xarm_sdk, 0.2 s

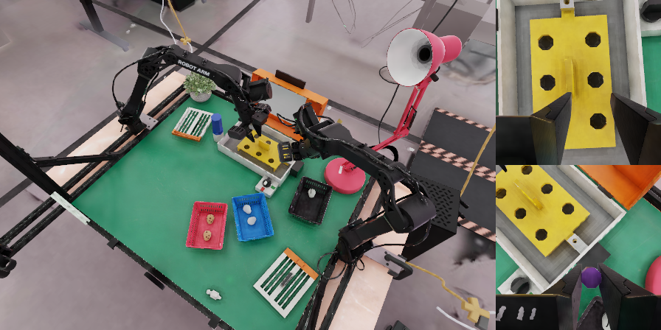R 175 -182 145, 33 33 -88, 69 -73 -2, 13. L 180 -1 106, -3 -41 -91, -99 10 -1, 33. Camera -389 -344 914, 46 31 -83, 55 -83 0
right.set_servo_cartesian([174.9, -182.4, 145.0, -178.9, -27.9, 42.9])
right.set_gripper_position(142)
left.set_servo_cartesian([180.2, -1.5, 105.8, -179.3, -24.3, -96.1])
left.set_gripper_position(357)

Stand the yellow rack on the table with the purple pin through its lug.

right.set_gripper_position(0)
left.set_servo_cartesian([188.7, -4.3, 102.9, -179.2, -24.2, -94.7])
left.set_gripper_position(349)
